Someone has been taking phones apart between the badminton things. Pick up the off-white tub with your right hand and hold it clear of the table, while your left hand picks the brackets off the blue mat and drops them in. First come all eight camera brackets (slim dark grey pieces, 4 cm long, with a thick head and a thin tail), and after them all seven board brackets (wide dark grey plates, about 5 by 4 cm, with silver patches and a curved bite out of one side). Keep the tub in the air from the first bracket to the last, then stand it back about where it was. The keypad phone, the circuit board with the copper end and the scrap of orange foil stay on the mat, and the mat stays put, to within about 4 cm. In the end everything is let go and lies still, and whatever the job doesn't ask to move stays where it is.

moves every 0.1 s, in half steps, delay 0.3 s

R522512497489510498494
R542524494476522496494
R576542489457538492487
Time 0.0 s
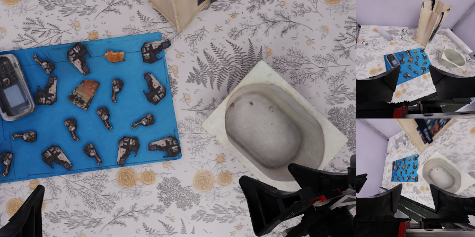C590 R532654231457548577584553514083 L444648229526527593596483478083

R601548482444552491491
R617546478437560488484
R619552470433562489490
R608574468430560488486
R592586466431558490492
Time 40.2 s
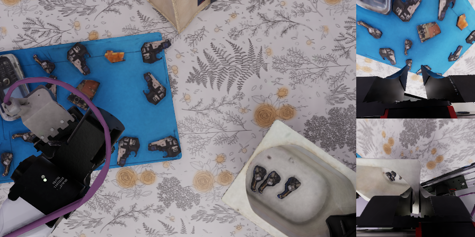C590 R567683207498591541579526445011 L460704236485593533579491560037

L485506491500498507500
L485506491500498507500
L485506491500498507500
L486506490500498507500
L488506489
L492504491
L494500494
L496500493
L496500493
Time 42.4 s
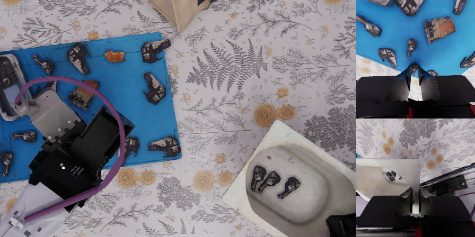C590 R567683207498591541579526445011 L459711234478594527579501562017

L485518469483502506490
L485518469483502506490
L485518469483502506490
L483518470483502506490
L483518470483502506490
L485518469483502506490
L485518469483502506490
L485518469483502506490
L483518470483502506490
L483482470485504503490
L485444469487506499490
L488386470493510493490
L494330480501512483490
L514294493510516475490
L521292489509518473490
L551324472502522475490
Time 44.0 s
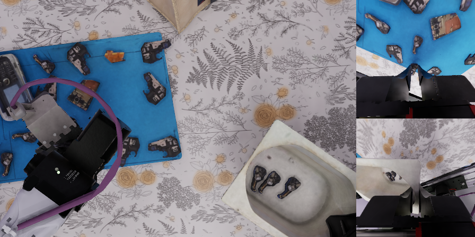C590 R567683207498591541579526445011 L458704231478594525580503560017

L580350462500526474490
L622388456499528472490
L654416457498528471490
L673456466496524472490
L682476472496520472490
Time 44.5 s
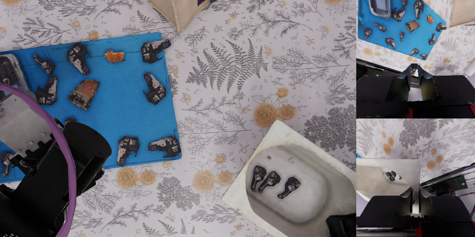C590 R567683207498591541579526445011 L470664233501592540584478549017

L688482478499518469490
L695474485505518463490
L703466489507518460490
L704462491508518457490
L691492493503516467490
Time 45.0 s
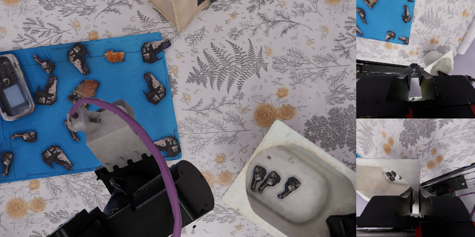C590 R567683207498591541579526445011 L499661227516591538588469536017

L671524491497514478490
L617554493492510495490
L571570495489506505490
L530534495491502504517
L514494496493502497517
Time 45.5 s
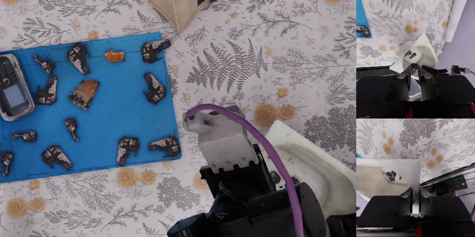C590 R567683207498591541579526445011 L534664225532587538587457525017

L496436501501500487516
L479402504507500481500
L425398518509500485500
L379388526513500487500
L335408543513498494500
